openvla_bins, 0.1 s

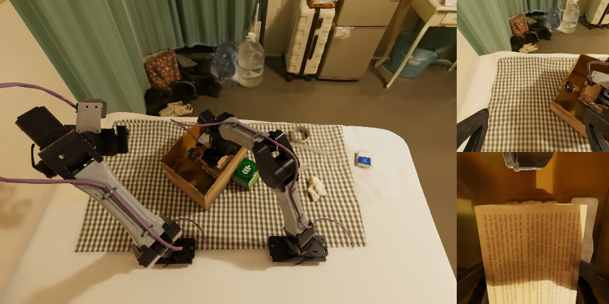R -48 28 994, -12 49 86, 56 -68 46, 75. L -317 -52 638, -3 -34 94, 100 2 4, 90. Camera 935, -2 -56 -83

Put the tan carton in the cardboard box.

128 130 130 127 128 128 210 128 128 128 128 128 128 255
